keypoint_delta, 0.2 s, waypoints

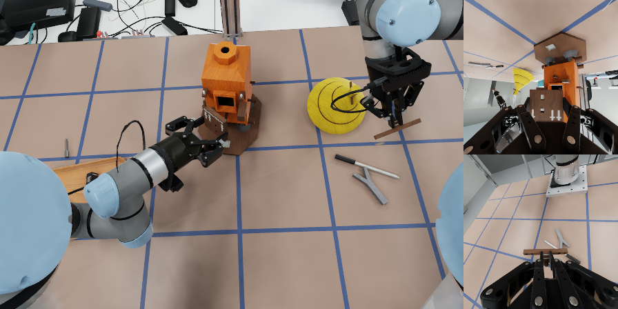R 354 622 368, 36 80 -47, -93 27 -25, 15. L -74 630 368, 65 33 68, -73 2 69, 72. Camera 798, -5 91 42, 100 5 0

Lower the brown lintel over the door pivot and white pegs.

R482481489490510511519504520 L505509521529497474471500529
